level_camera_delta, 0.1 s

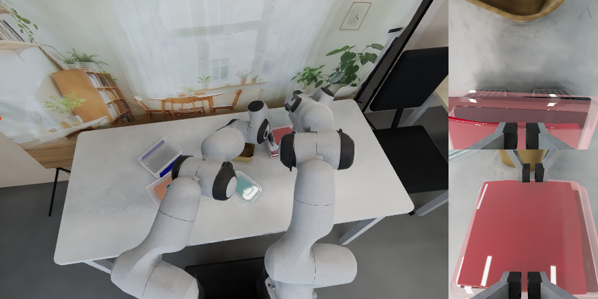R 331 1101 815, -34 93 -10, -23 2 97, 5. L 210 1107 796, 34 94 8, -21 0 98, 7. Camera 1182, -2 83 55, 100 2 0

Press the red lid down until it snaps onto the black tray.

R497510502502503503502 L505508500499500497500
